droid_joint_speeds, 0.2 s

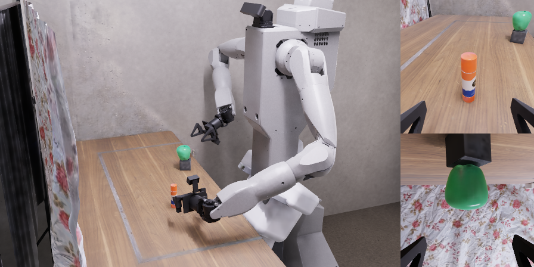R joints -22 -79 90 132 131 -22 48, 325 -217 152, 88 27 -40, -28 96 4, 89. L joints 13 44 -28 -70 38 -18 71, 545 261 97, 19 -97 -17, -98 -19 0, 88. Camera 981 1716 918, -31 -89 -34, -94 33 0

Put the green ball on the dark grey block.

[0.09, -0.01, -0.06, 0.01, 0.01, 0.01, -0.01, 0.00, 0.00, 0.00, 0.00, 0.00, 0.00, 0.00, 0.00, 0.00]
